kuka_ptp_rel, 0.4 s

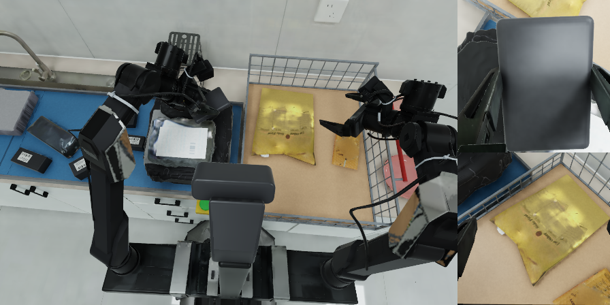R joints -8 85 -88 38 46 -35, 357 -255 350, 58 64 -50, 74 -67 -1, 106. L joints -27 116 -132 62 -24 27, 394 81 301, 27 -63 -73, -87 -48 9, 68. Camera -41 2 936, 41 3 -91, 6 -100 0

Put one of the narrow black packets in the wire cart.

L: PTP_REL {A1 -15.21, A2 6.57, A3 -3.16, A4 -4.88, A5 7.76, A6 -1.77}
L: GRIP(27.0)
